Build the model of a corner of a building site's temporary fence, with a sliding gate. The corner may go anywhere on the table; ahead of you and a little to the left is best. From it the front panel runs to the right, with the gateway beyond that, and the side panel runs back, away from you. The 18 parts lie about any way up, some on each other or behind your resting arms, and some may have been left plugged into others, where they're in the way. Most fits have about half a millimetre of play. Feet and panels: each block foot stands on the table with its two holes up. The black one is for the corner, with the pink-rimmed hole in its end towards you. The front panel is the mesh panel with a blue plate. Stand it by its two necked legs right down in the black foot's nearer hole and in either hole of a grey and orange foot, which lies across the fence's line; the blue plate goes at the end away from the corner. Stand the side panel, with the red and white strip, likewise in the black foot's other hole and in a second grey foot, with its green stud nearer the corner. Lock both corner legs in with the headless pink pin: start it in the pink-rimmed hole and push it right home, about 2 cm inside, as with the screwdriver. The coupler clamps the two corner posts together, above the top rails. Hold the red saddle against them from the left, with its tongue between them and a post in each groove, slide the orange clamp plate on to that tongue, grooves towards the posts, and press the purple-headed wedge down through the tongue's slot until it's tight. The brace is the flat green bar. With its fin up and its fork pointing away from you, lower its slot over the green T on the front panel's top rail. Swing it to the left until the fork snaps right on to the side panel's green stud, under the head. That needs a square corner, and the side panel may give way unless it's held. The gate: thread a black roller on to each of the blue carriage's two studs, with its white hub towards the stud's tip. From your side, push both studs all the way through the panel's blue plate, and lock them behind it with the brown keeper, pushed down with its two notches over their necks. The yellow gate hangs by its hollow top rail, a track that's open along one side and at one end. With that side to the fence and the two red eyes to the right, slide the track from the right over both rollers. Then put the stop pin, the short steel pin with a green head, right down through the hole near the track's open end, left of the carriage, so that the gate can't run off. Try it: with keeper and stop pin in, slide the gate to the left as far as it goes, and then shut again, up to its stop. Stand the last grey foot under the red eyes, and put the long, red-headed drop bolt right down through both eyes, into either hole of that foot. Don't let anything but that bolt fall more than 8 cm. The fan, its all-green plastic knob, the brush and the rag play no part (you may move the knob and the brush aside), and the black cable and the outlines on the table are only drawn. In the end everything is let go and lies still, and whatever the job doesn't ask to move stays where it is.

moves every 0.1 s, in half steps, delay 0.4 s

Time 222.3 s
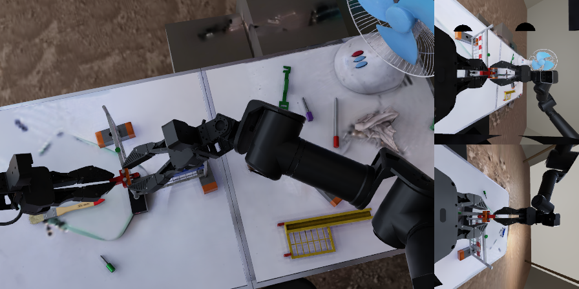C570 R448741319419552474469500595044e578699292 L441738317582551527531499405013e396686220

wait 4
R525484509
R549468517
R563462527507496498486
R561466527512488495486
R544472522510490494489
R543470526514488493500
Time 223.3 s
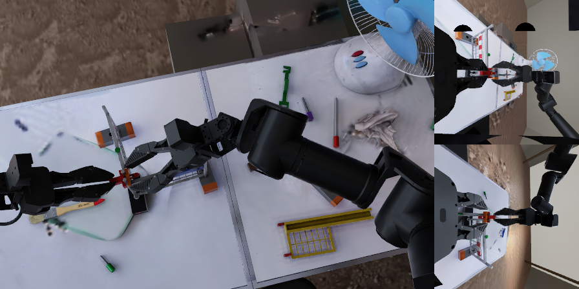C570 R451739319419552473469500595045e580698293 L441738317582551527531499405013e396686220

R552468524519482491500
R549470527519484491500
R549470525517482490500
R555470525517480490500
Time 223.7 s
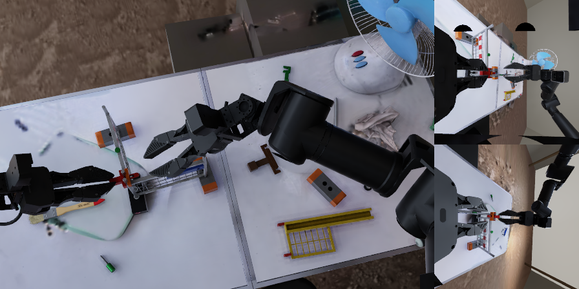C570 R462733324423557471462496593033e587692296 L441738317582551527531499405013e396686220

R550472530517484492500e514476510
R550472530517484490500e513478507
R552468528519482491500
R548468531517486492500
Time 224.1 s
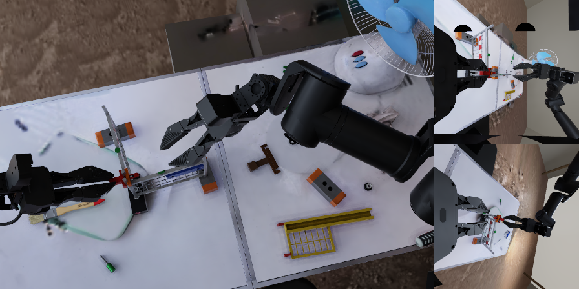C570 R472727328431565469450487586032e591686300 L441738317582551527531499405013e396686220

R550470532517484492500
R556468529519480491500
R552472530517484490500
R550472530517486490500
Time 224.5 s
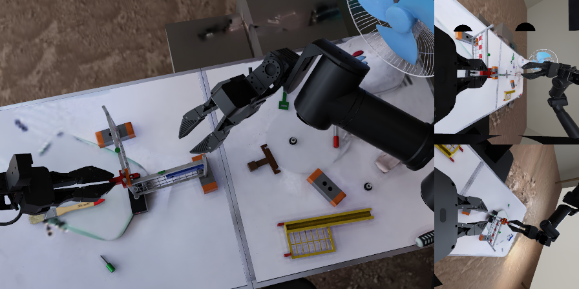C570 R482721333440574469438481576032e594680302 L441738317582551527531499405013e396686220

R554472529518482488500
R551472528517484492500
R552484530517484490500
R564494531520480489500
